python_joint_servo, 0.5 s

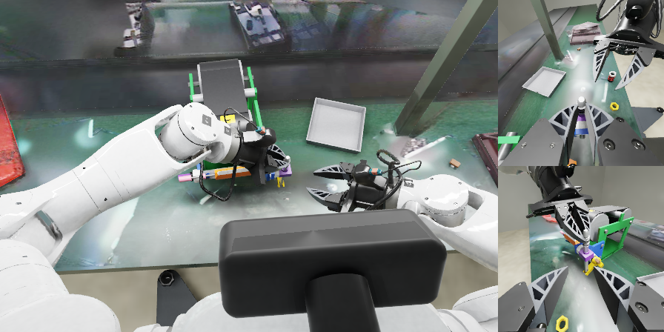R joints -95 -20 57 -110 43 -3 24, 362 -128 170, 45 80 -40, 87 -49 0, 43. L joints 39 -50 -18 -97 -33 27 -36, 413 -54 189, 12 -75 -65, -99 -8 -9, 16. Camera 11 48 872, 50 -3 -87, -5 -100 0
right.servo_j([-1.666, -0.353, 1.003, -1.917, 0.758, -0.056, 0.418])
right.gripper.move(0.043)
left.servo_j([0.677, -0.878, -0.322, -1.684, -0.580, 0.467, -0.625])
left.gripper.move(0.016)

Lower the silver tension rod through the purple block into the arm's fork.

right.gripper.move(0.044)
left.servo_j([0.685, -0.884, -0.315, -1.667, -0.572, 0.449, -0.622])
left.gripper.move(0.000)
